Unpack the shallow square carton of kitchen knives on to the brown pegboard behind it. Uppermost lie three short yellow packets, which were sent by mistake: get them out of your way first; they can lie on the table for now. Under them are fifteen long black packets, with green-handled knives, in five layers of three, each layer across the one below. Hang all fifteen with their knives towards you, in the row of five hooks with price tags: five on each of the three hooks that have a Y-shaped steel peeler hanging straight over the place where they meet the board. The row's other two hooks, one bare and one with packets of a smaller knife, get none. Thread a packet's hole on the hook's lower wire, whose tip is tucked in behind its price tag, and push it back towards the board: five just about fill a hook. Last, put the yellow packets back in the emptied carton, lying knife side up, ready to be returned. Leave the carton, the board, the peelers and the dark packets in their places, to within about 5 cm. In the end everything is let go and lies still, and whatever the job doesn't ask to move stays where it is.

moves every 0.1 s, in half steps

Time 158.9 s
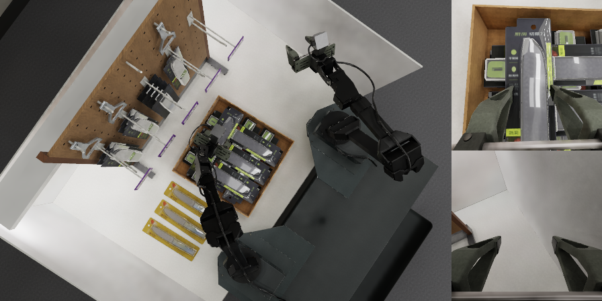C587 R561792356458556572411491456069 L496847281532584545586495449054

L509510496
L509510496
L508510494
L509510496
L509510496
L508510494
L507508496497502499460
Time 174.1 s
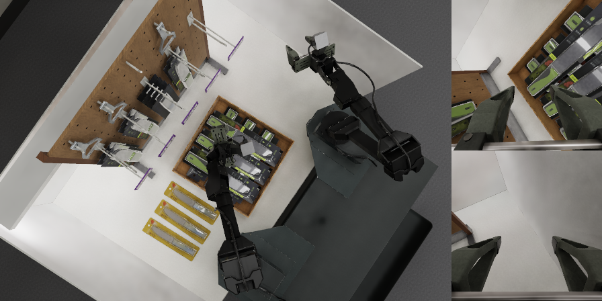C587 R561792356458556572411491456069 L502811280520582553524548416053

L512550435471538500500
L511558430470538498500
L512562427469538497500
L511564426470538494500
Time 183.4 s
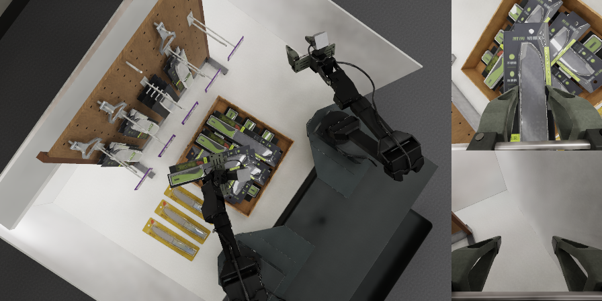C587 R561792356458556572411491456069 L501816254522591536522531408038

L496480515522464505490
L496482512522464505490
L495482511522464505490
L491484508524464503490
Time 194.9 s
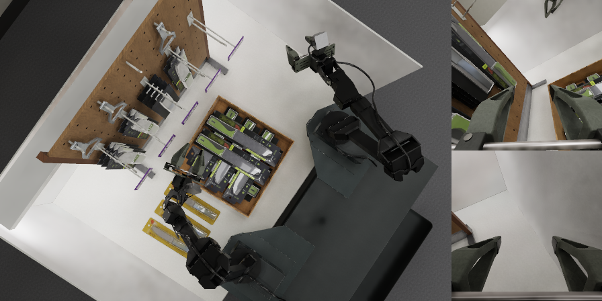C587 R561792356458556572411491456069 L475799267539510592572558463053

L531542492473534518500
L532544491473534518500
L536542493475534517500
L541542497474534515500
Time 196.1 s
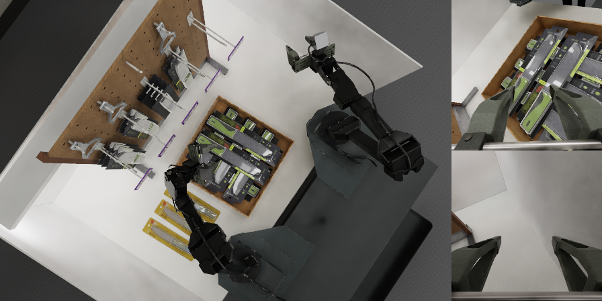C587 R561792356458556572411491456069 L494820263569562537512540409053

L551542493476536518500
L553542489476536518500
L553542486476536518500
L551542486476536518500
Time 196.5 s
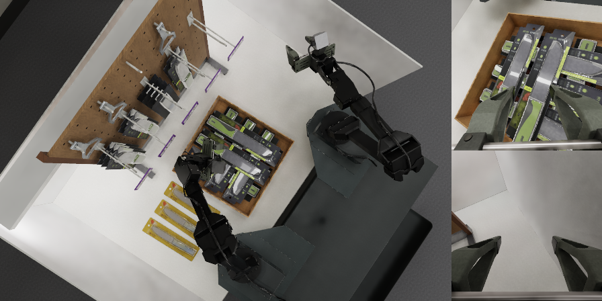C587 R561792356458556572411491456069 L502827261566574512488526404053

L551544483476536518500
L550544481477538520500
L547544481479536519500
L541540482482532517500
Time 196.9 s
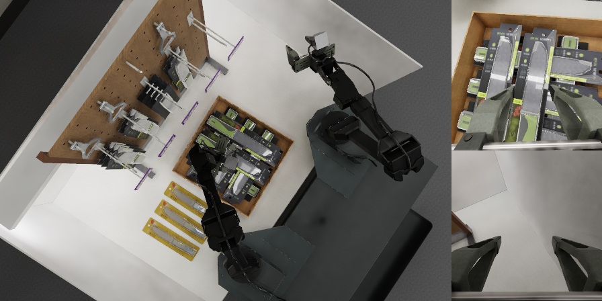C587 R561792356458556572411491456069 L510835258557581488465511407053

L533532485486524514500
L523528487489518509500
L518526488492514506500
L516524492493512504500
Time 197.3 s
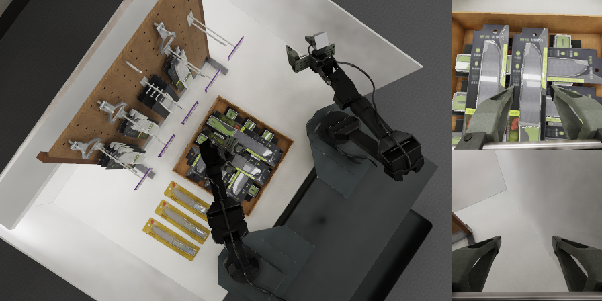C587 R561792356458556572411491456069 L513839256550584477455503411053

L516520495495510503500
L514516496496508505500
L514516496496508505500
L514516496497508502500
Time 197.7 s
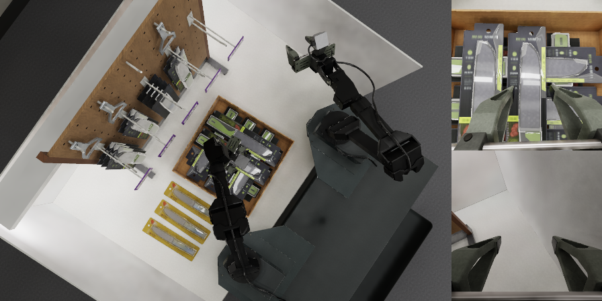C587 R561792356458556572411491456069 L514842255546585473451499413053

L513514494497506502500
L511508495
L508504497
L509504499
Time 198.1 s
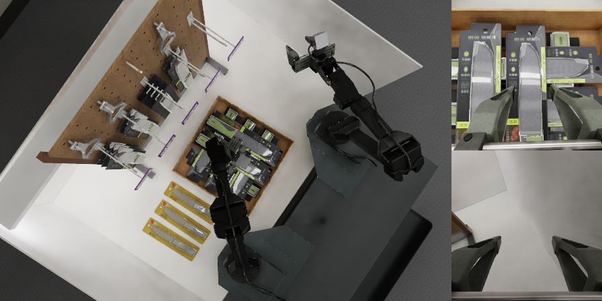C587 R561792356458556572411491456069 L515844255545585472449498414053

L508504497
L508502497
L508500497
L506500498
L505502497
L503500498
L503502498
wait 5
L501514497
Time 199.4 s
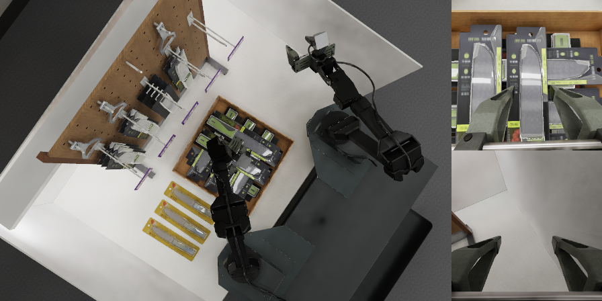C587 R561792356458556572411491456069 L516844255545585471449498414053

L501530497
L503536498
L502536499501502497500
L502530499
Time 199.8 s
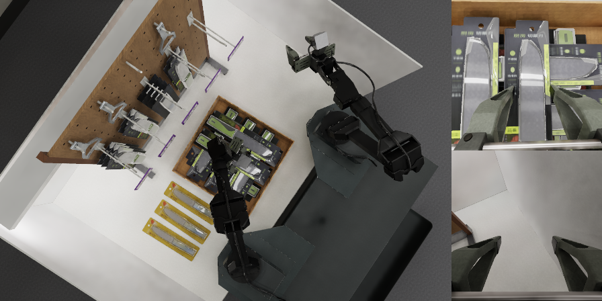C587 R561792356458556572411491456069 L516850254545584471449497414053

L501526497
L500514500
L500510500
L499510498
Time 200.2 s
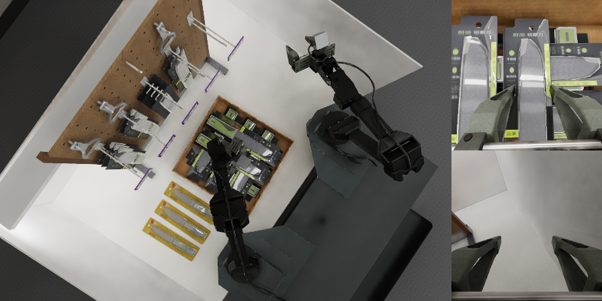C587 R561792356458556572411491456069 L516851254546584471449498414053

L499510498
L500510500
L500510500
L500510500
L499510498
L499510498501502502460
L499510498501502502460
L497510495499502503460
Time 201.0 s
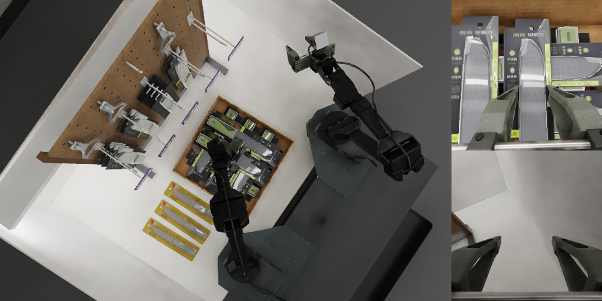C587 R561792356458556572411491456069 L517851255546584471449499414038

L498510497498502501462
L496508498499502503462
L498510497498502501462
L498496497
L498482497
L498460497
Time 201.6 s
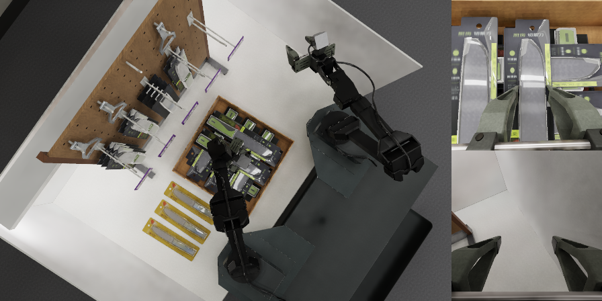C587 R561792356458556572411491456069 L517850254546583470449497414038

L498438501
L497416507
L497406507507500503490
L496432508507502503490
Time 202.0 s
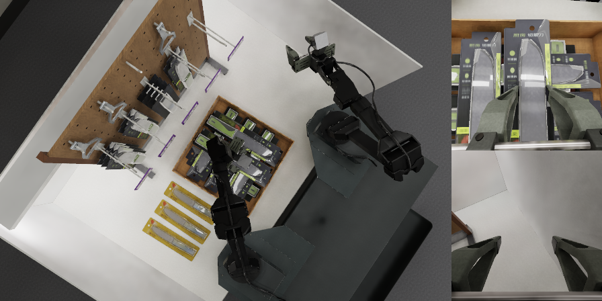C587 R561792356458556572411491456069 L517840254546583469449496414038

L496460508506502501490
L497480507
L497482509507500503490
L496482512507500503490
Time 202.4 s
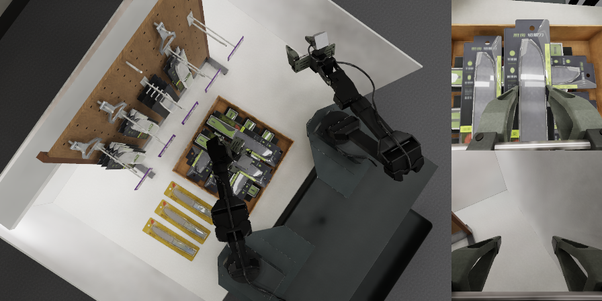C587 R561792356458556572411491456069 L517838253546583468448496414038

L497484509507500503490
L498488508
L497492507
L499496503
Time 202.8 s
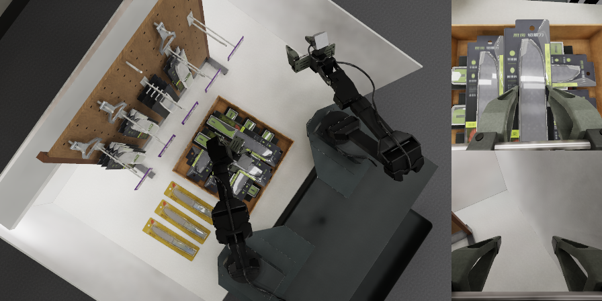C587 R561792356458556572411491456069 L516836254545584470448498414038

L499498503
hold
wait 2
L498484504503492493490
L496470508506484487490
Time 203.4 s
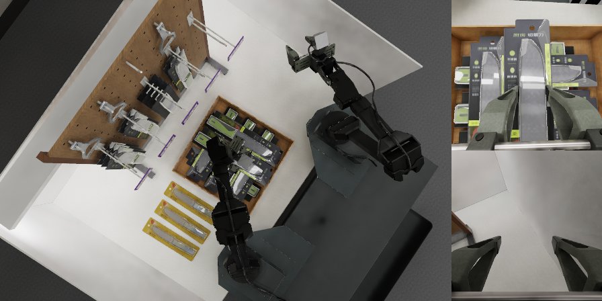C587 R561792356458556572411491456069 L517835255547584473450500413038

L491460508510474479490
L488460508512468475490
L488462508515464471490
L487464509515464471490
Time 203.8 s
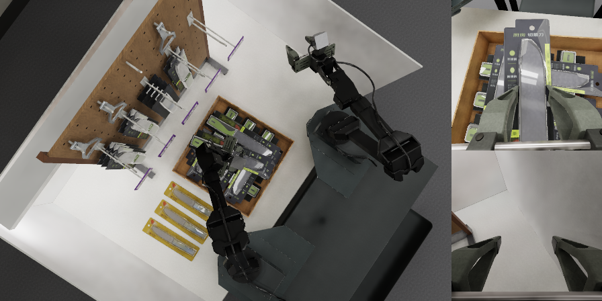C587 R561792356458556572411491456069 L515827258562578490467513406038

L488464510516464470490
L488464510517464472490
L486462512517464472490
L486462514518464473490
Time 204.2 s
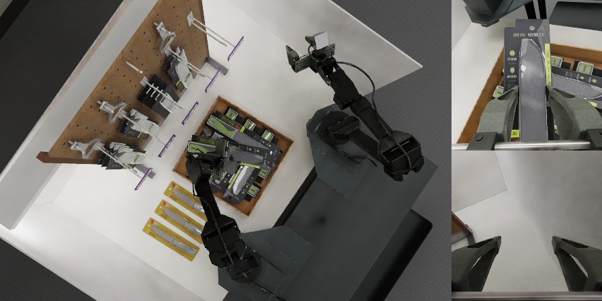C587 R561792356458556572411491456069 L514820261573567512490528404038

L483464514520462472490
L481462515520462472490
L479462516518462473490
L481464515518462473490
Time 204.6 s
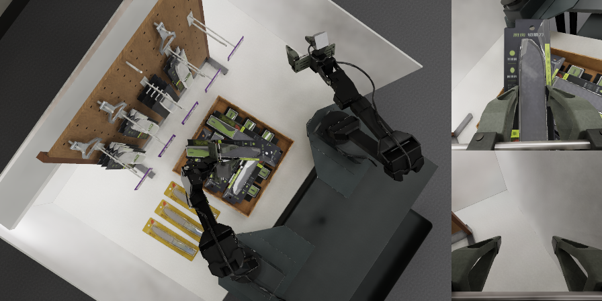C587 R561792356458556572411491456069 L511812264577552536515540409038

L480464513521462474490
L477464513521462474490
L476464514520460475490
L476466514520460475490
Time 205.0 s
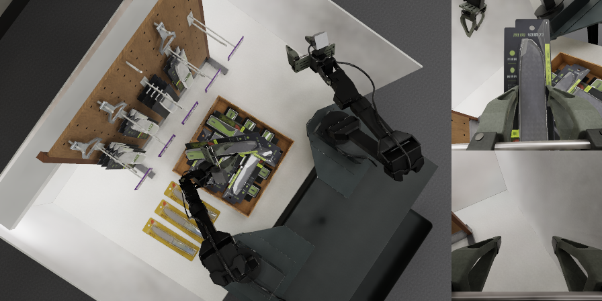C587 R561792356458556572411491456069 L508804267573536558539548422038

L474468512520460475490
L474470512520460475490
L473472510520460475490
L473472510520460475490
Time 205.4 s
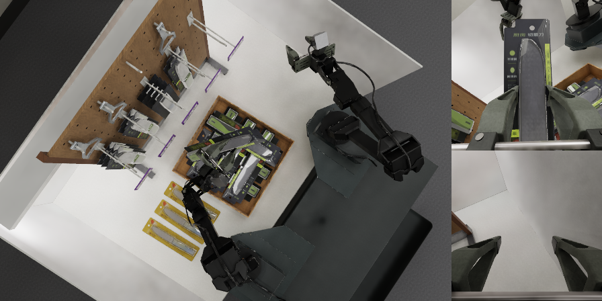C587 R561792356458556572411491456069 L505797270561518577561551440038

L472472509520460475490
L474474508518460476490
L477476508518460476490
L480480506518460476490
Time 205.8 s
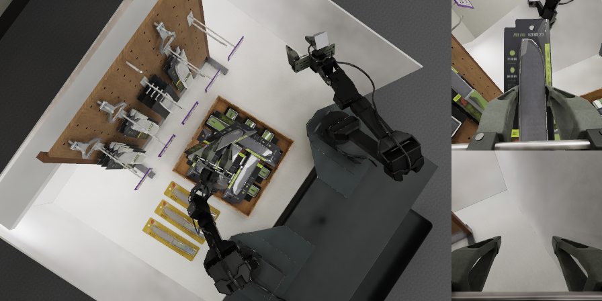C587 R561792356458556572411491456069 L500791273541500591580549464038

L477482505518462476490
L473486503516460477490
L469488504515458478490
L467490500516458480490
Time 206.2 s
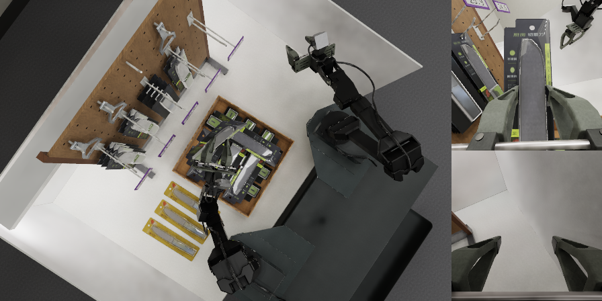C587 R561792356458556572411491456069 L495786274518485597590541490038

L465494497514458481490
L462498494513458480490
L457504490511458481490
L455508487509458482490
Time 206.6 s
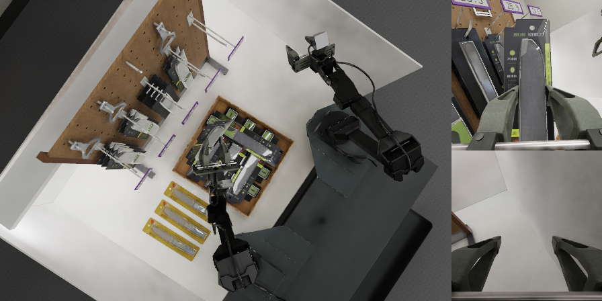C587 R561792356458556572411491456069 L489781274492474596593531517038

L451512484508456483490
L452518482508456483490
L454522478506456484490
L454522473504456485490
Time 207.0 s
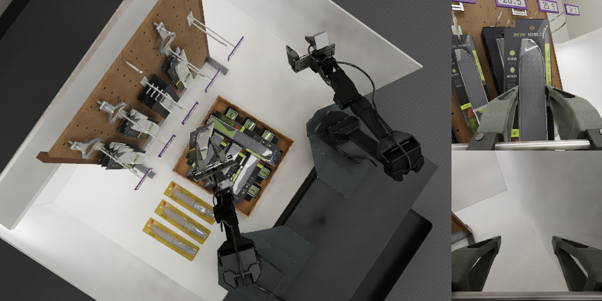C587 R561792356458556572411491456069 L481778271464467588588520543038

L454522470504456485490
L452522467504456485490
L454520466504456485490
L454518466507456486490
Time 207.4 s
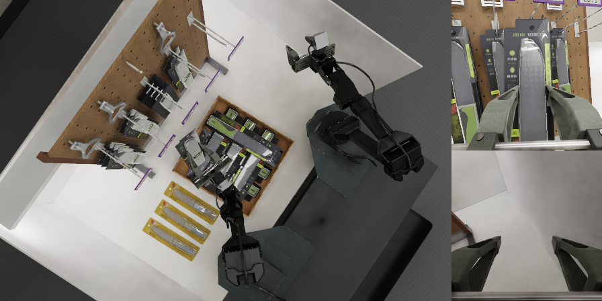C587 R561792356458556572411491456069 L473778265440466573575508566038

L456516467506458487490
L460514469504460485490
L464496485503472493490
L467480500504484502490
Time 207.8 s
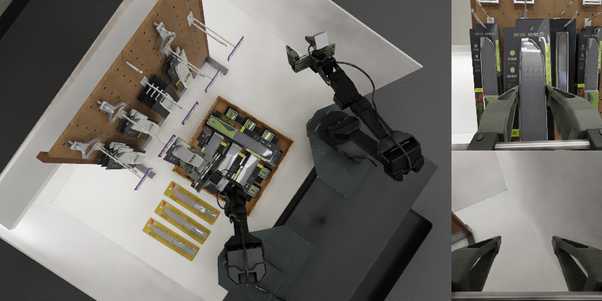C587 R561792356458556572411491456069 L467776261424467557560499580038

L466464510508492512490
L461454514508494516490
L468456514505496516490
L478462510503498512490
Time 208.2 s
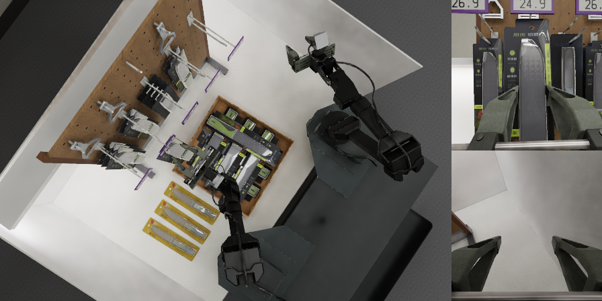C587 R561792356458556572411491456069 L462768263426459553558498581038

L486476507500498507490
L488488508
L487498509
L484504508
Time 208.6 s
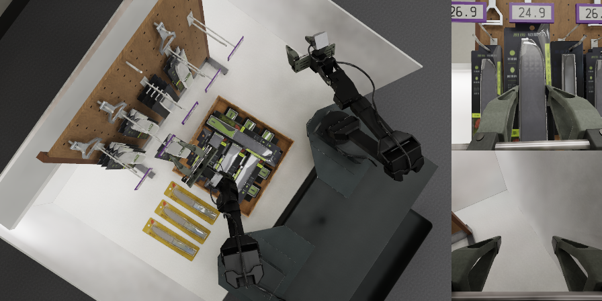C587 R561792356458556572411491456069 L461764264426457552558498581038

L486506504
L488510503
L492512503
L492512503
L492512503
L495512503
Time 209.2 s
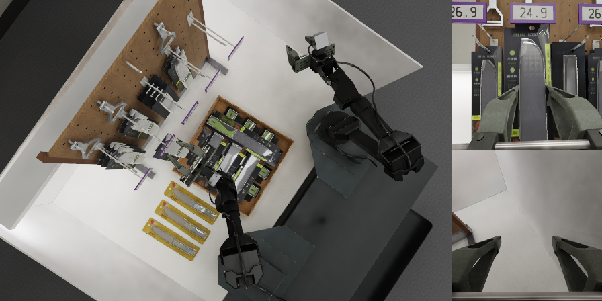C587 R561792356458556572411491456069 L460764264426456552558498581038

L495512503
L495512503
L497508502
hold
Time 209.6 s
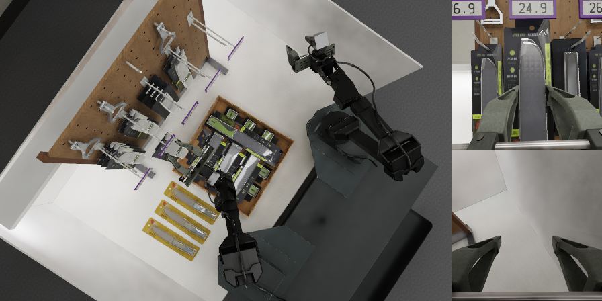C587 R561792356458556572411491456069 L459765265426457552558500582038

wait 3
L499502503
L496502505502498499490
L493502507
L492500506
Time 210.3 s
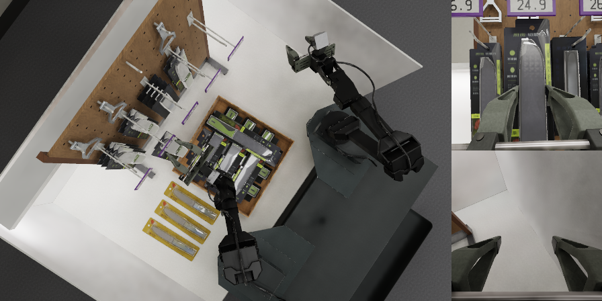C587 R561792356458556572411491456069 L458765266426457552557499582038

L487502506
L486504507
L482508509
L482508512
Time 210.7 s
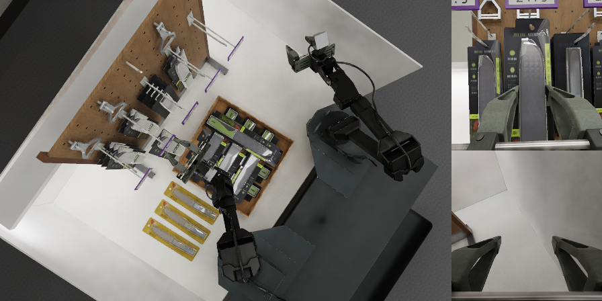C587 R561792356458556572411491456069 L456767267426457551557500582038

L476508514
L472508516503500501490
L469504518504500502490
L470502520505502504490
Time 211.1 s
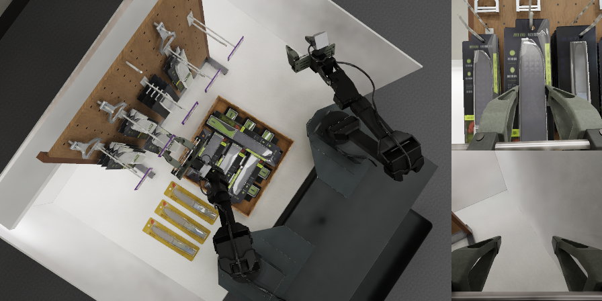C587 R561792356458556572411491456069 L451768270426456551557500582038

L465498523505502504490
L463498524
L466496520504500502490
L472498519
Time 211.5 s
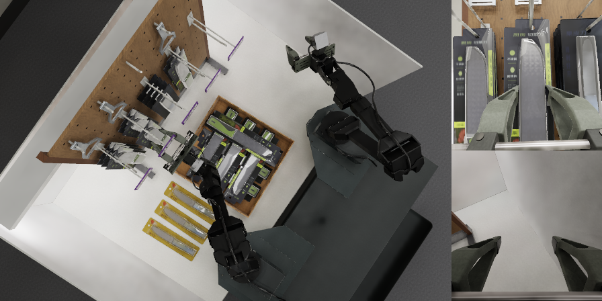C587 R561792356458556572411491456069 L445768274427454551557501582038

L477498515504500502490
L480498513
L484498508
L486498507503500501490
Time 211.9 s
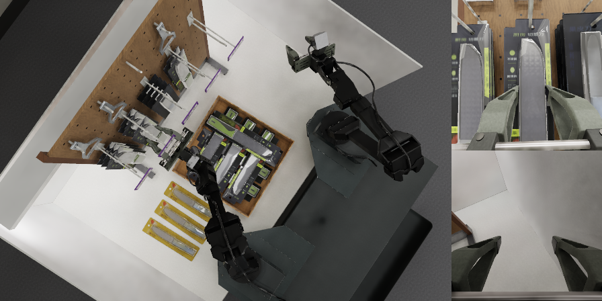C587 R561792356458556572411491456069 L442768277428452550556501583038

L486496507
L486498507
L489498505503502501490
L492498503
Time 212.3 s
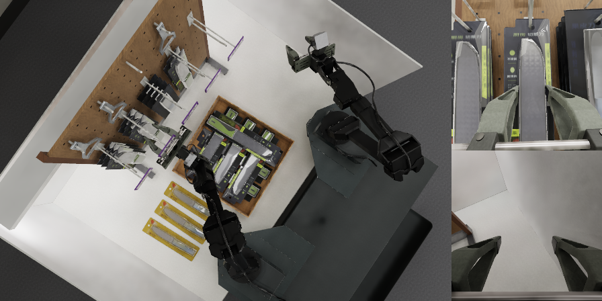C587 R561792356458556572411491456069 L440768278428452550557501582038

L496498501
hold
hold
hold
hold
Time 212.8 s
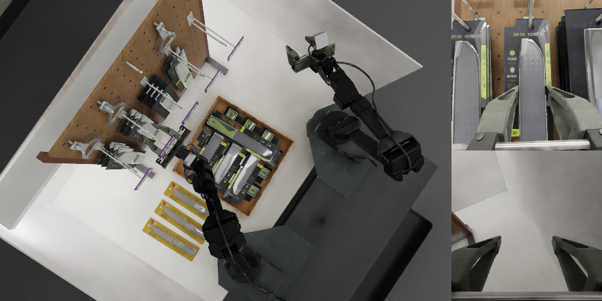C587 R561792356458556572411491456069 L440768278428451550557501582038

hold
hold
L499500498502500499517
L499498498502500499517
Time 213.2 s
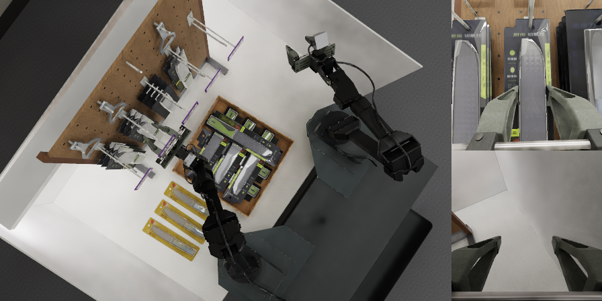C587 R561792356458556572411491456069 L440768278428451550557500582045

L499498498500500500514
hold
hold
hold
